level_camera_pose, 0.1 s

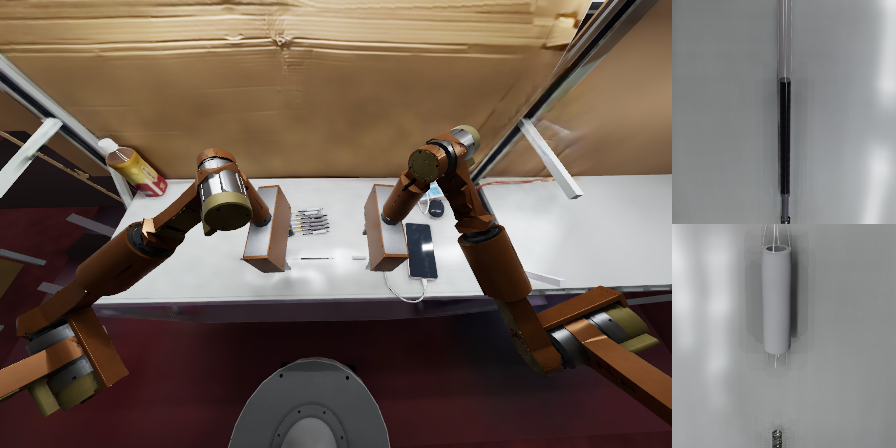R 85 478 194, -12 99 -1, 2 -1 -100, 84. L -112 482 193, 13 99 0, -1 0 100, 84. Base. Camera 558, 1 88 48, 100 -1 0
R521619298488599499502499400084 L472620298513599500499500600084 B500500500

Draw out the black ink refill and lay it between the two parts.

R523616299487599499501499400084 L471617298514599500499500600084
